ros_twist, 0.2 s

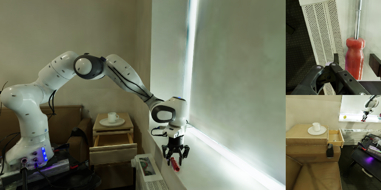R 438 -561 67, -1 1 -100, 66 -76 -1, 56. Camera -201 -843 520, 78 61 -14, 62 -79 2

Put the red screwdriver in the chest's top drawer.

twist: {linear: {x: -0.001, y: 0.000, z: -0.002}, angular: {x: 0.00, y: 0.00, z: 0.00}}
gripper: {position: 0.056}
